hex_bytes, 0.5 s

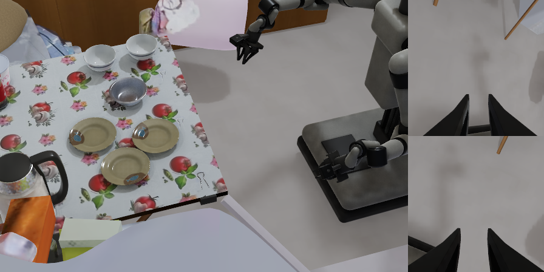R 153 1630 1906, -36 89 -28, -65 -2 76, 27. L 392 1658 1338, -69 70 20, -36 -56 74, 19. Base. Camera 1511, 0 74 67, 100 0 0

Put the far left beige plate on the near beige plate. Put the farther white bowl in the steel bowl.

8627C06468977727C3B1D85E8F264A7457B4717C93800800800
